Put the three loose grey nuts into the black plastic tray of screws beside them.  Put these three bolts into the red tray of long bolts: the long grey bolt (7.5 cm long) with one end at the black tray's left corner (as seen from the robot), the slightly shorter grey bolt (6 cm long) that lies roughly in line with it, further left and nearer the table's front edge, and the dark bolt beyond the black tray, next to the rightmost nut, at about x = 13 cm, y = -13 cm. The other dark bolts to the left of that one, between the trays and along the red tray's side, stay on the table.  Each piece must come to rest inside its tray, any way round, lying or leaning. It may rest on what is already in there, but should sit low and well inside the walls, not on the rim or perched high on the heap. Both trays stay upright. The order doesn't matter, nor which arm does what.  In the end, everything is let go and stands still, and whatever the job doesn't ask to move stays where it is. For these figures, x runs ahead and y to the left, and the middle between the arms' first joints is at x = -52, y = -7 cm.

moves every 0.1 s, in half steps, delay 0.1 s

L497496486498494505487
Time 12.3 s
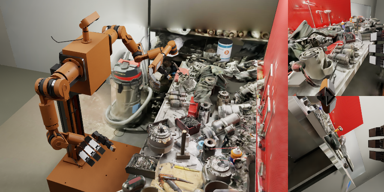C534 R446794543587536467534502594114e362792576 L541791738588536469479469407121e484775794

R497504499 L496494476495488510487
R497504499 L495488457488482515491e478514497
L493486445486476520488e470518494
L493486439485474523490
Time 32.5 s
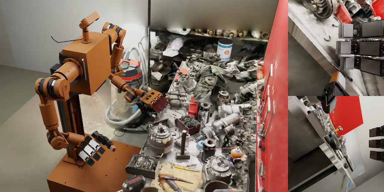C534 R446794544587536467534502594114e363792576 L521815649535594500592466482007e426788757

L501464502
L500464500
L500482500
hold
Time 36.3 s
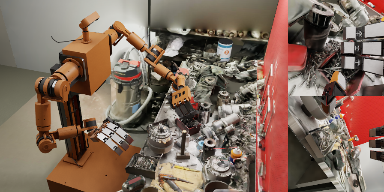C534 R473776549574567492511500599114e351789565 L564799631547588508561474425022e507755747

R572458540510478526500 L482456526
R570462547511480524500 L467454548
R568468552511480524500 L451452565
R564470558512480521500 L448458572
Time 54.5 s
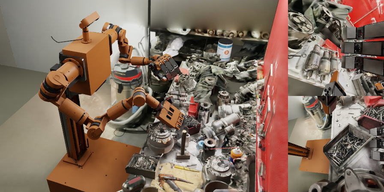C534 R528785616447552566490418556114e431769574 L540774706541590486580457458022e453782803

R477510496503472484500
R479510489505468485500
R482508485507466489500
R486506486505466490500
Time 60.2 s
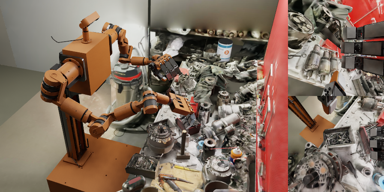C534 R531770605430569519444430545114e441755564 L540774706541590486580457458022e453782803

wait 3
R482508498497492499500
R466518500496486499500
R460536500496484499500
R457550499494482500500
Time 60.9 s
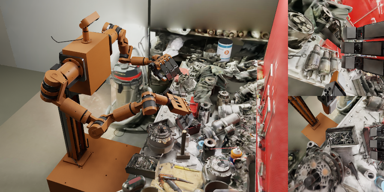C534 R527773605429569513441432543114e440757564 L540774706541590486580457458022e453782803

R472560500496490501500e476532517
R490562502e476532522
R495554504
R497542503
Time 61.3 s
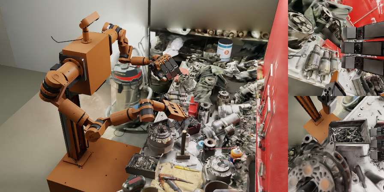C534 R521786605428569506439433541114e435764565 L540774706541590486580457458022e453782803

R500532500
R500528500
R500514500
R498504501
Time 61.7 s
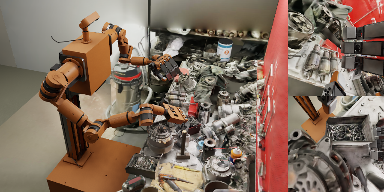C534 R522791605429570507438433541114e432766566 L540774706541590486580457458022e453782803

hold
hold
R498494501500504506500
R498488501500508513500
R503486508499518515500
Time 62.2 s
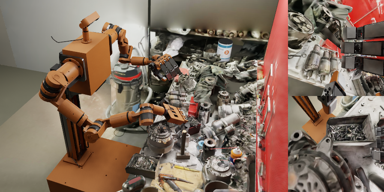C534 R522791605427567509441431542114e433766566 L540774706541590486580457458022e453782803

R505486515499528515500
R502494516498530507500
R500502517499532498500
R497508516500530494500
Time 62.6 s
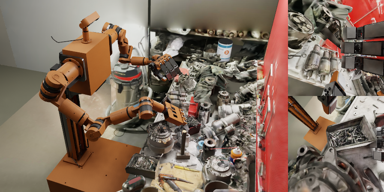C534 R522788609425561525457426552114e433766569 L540774706541590486580457458022e453782803

R494512513501528491500
R495508508500518494500
R497508503499510496500
R501488502501506497500
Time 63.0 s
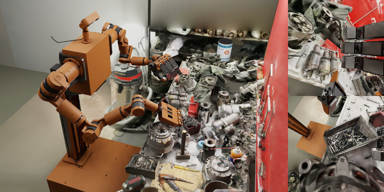C534 R522790611434565538463428558114e427772572 L540774706541590486580457458022e453782803

R500474500
R504466499499496498500
R509462497499490496500
R516462490501482496500
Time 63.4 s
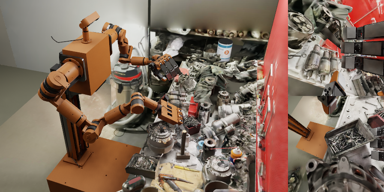C534 R522785611434566537461428558114e429771572 L540774706541590486580457458022e453782803

R520462486500474494500
R522464485501474491500
R522466485502476493500
R516476490501484496500
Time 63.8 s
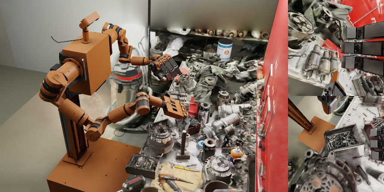C534 R525778608431569524448431550114e434765568 L540774706541590486580457458022e453782803

R509484497501492497500
R504492499
Re502500510
Re500500511
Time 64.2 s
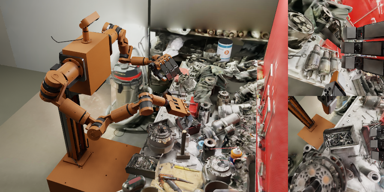C534 R528775607432570520444432547114e437761567 L540774706541590486580457458022e453782803

hold
hold
hold
R491520503499504498500
R482540509500508494500
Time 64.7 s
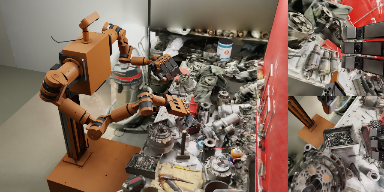C534 R527775607432570521444432547114e436763568 L540774706541590486580457458022e453782803

R472558512499510492500
R469572514498512494500
R476562509499510496500
R485548505499506496500
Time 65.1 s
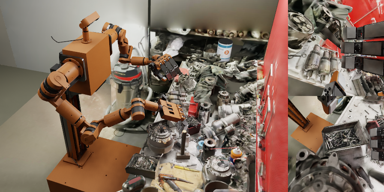C534 R522788610437573525445435552114e425773571 L540774706541590486580457458022e453782803

R494536502
R500528500
R500514500
hold
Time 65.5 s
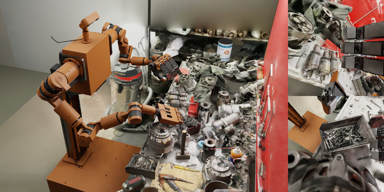C534 R521793610440575527444436553114e420777572 L540774706541590486580457458022e453782803

hold
hold
R495500510501510502500
R492498520499520504500
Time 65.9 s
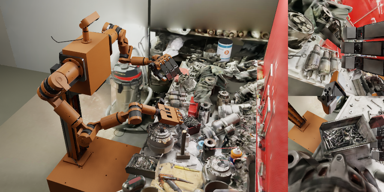C534 R521794611440575528445436554114e419778573 L540774706541590486580457458022e453782803

R493500534498526505500
R494498549499530503500
R489502534498504501500
R482504515499476498500e504498464
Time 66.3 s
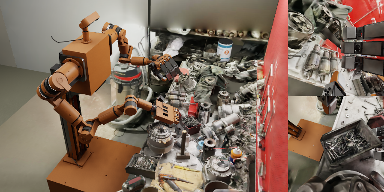C534 R520793618443574537456435562114e417779581 L540774706541590486580457458022e453782803

R481502501503466497500e504498441
R481506488502464495500
R484502487503464497500
R484500487502464499500
